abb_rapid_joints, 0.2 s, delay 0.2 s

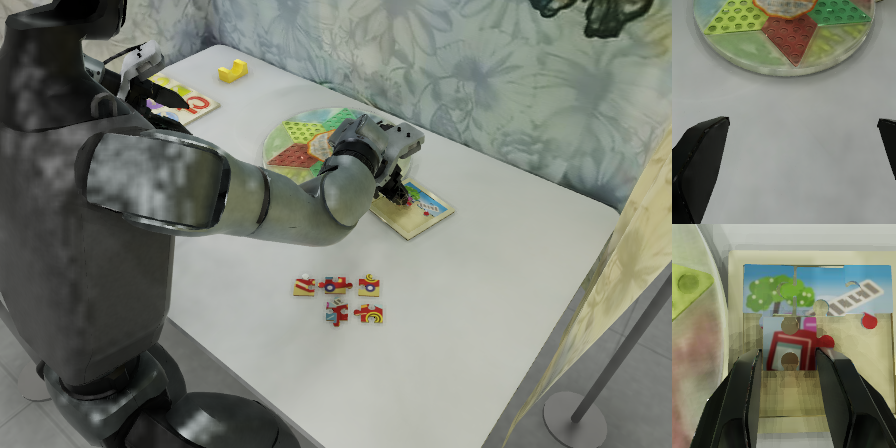R joints -65 -19 24 38 78 45 -50, 401 -117 22, 54 -13 -83, -23 -97 0, 28. L joints -3 39 34 -51 -17 75 -57, 234 187 127, 65 -48 -58, -59 -81 1, 81. Camera -156 -451 579, 55 46 -70, 64 -77 0
T_ROB_R: MoveAbsJ [-65.5,-18.9,24.5,37.5,77.9,45.0,-50.0], vmax, fine, tool0;
T_ROB_R: g_MoveTo 27.7;
T_ROB_L: MoveAbsJ [-2.8,39.3,34.0,-51.2,-17.1,75.0,-56.7], vmax, fine, tool0;
T_ROB_L: g_MoveTo 81.3;

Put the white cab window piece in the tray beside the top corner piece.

T_ROB_R: MoveAbsJ [-65.0,-18.1,25.7,39.1,76.3,43.4,-47.8], vmax, fine, tool0;
T_ROB_R: g_MoveTo 23.4;
T_ROB_L: g_MoveTo 81.7;
